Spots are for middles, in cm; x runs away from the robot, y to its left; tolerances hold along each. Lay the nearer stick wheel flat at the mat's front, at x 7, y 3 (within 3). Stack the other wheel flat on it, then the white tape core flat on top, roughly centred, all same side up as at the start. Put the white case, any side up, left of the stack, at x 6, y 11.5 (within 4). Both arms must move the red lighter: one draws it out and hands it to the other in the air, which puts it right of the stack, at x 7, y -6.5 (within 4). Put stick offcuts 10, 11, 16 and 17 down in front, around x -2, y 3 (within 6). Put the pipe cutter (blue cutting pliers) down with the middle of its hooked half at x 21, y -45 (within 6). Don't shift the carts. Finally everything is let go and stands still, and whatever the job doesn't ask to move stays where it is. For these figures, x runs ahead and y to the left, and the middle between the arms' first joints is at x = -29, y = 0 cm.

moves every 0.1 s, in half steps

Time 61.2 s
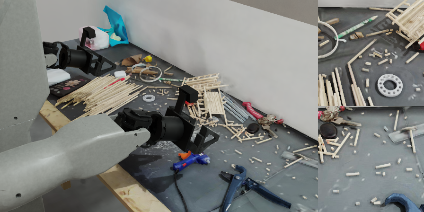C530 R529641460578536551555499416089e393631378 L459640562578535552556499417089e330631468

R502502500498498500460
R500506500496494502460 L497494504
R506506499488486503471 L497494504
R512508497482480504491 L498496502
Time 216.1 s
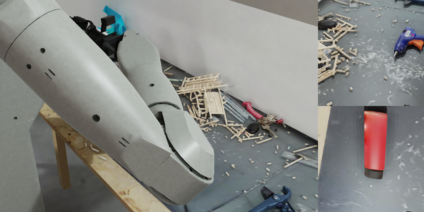C530 R484652483500600500560500580039e502608377 L475633554579526444442500419050e338629532

hold
hold
hold
hold
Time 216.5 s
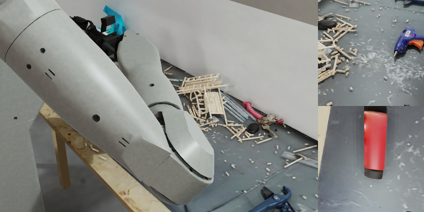C530 R484652483500600500560500580039e502608377 L475633554579526444442500419050e338629532

done
